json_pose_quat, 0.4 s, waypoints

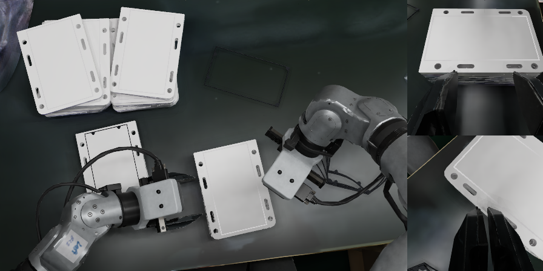R 203 -107 71, -47 38 -80, 63 78 0, 5. L 188 22 68, 12 -83 -55, -99 -15 2, 51. Camera 159 5 869, 16 -1 -99, -6 -100 0
{"right": {"position": [0.203, -0.107, 0.071], "rotation": [0.300, -0.315, -0.894, -0.107], "gripper": 0.005}, "left": {"position": [0.188, 0.022, 0.068], "rotation": [0.318, 0.671, -0.568, 0.355], "gripper": 0.051}}

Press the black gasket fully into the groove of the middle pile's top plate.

{"right": {"position": [0.239, -0.116, 0.073], "rotation": [0.272, -0.567, -0.751, -0.199], "gripper": 0.010}, "left": {"rotation": [0.318, 0.671, -0.567, 0.355], "gripper": 0.050}}
